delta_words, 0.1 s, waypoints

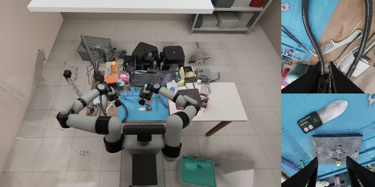R 45 1136 617, 0 100 1, -92 0 39, 45. L -216 1067 575, -4 100 8, -87 0 -49, 15. Camera 1228, 0 86 51, 100 0 0

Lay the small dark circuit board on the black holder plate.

R up 2 tipaway 0 close 1 L down 1 near 1 tipnear 1 open 1
